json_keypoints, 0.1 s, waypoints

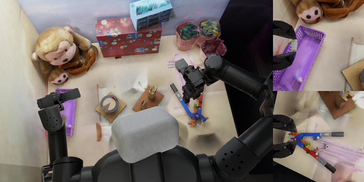R 342 -277 172, -5 -14 -99, 34 -93 11, 26. L 422 402 116, 30 12 -95, -92 -23 -32, 35. Camera 6 15 1266, 35 -2 -93, -10 -99 -2
{"right": {"points": [348.4, -260.4, 290.6, 334.2, -255.2, 169.3, 350.0, -298.4, 174.5]}, "left": {"points": [386.6, 388.4, 229.9, 396.9, 396.1, 107.4, 447.9, 408.8, 125.1]}}

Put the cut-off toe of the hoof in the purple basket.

{"right": {"points": [347.6, -261.4, 290.2, 333.1, -254.5, 168.9, 349.2, -298.7, 173.7]}, "left": {"points": [385.0, 392.7, 187.2, 399.5, 400.1, 66.2, 441.2, 410.7, 80.3]}}
